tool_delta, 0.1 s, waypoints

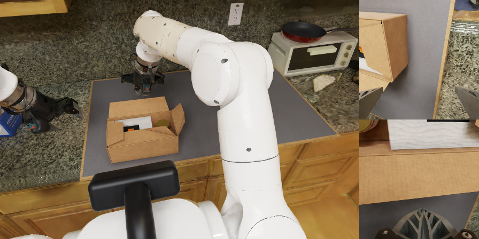R -148 525 689, -27 92 27, -95 -21 -22, 0. L -346 505 511, 25 89 37, -92 34 -21, 84. Camera 735, 0 69 72, 100 0 0

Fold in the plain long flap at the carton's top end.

R526495504500500499500 L501499500500500500499
